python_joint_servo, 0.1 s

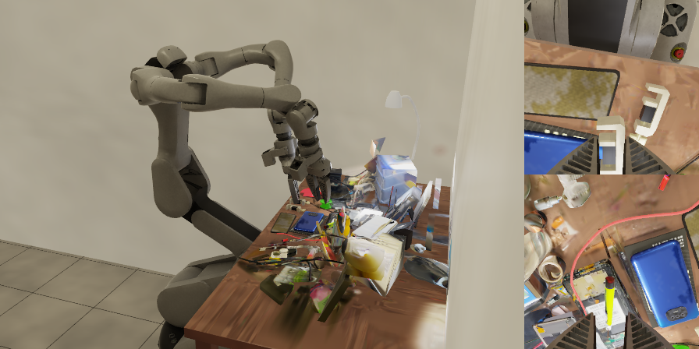R joints 14 -41 -104 -84 -121 51 -42, 608 -101 149, 15 35 -93, -92 39 0, 26. L joints -23 26 126 -111 5 4 -59, 475 46 70, 20 3 -98, -17 99 0, 22. Camera 960 -1667 815, -32 88 -34, 94 34 0
right.servo_j([0.246, -0.714, -1.815, -1.469, -2.119, 0.895, -0.735])
right.gripper.move(0.026)
left.servo_j([-0.402, 0.461, 2.195, -1.942, 0.095, 0.076, -1.030])
left.gripper.move(0.022)

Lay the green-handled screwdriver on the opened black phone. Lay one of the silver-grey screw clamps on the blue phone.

right.gripper.move(0.027)
left.servo_j([-0.371, 0.369, 2.160, -1.811, 0.088, -0.008, -1.029])
left.gripper.move(0.011)
